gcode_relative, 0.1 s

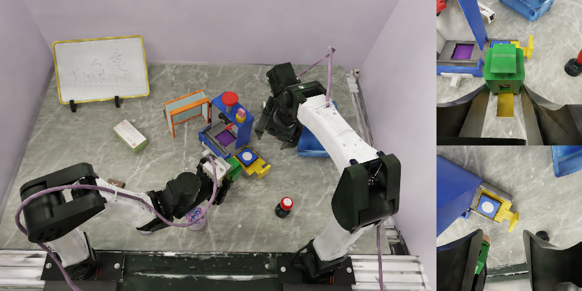R 324 -193 155, 33 -3 -94, -37 -92 -10, 61. L 230 -61 102, 68 -70 -23, -72 -69 -3, 46. Camera -175 -14 938, 52 -3 -86, 1 -100 4

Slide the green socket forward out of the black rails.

T1 G91 G1 X-4.4 Y2.1 Z2.4 A0.3 B0.7 C-0.4 S61.7
T2 G91 G1 X-4.1 Y-6.5 Z-3.6 A0.2 B-0.1 C0.5 S33.4
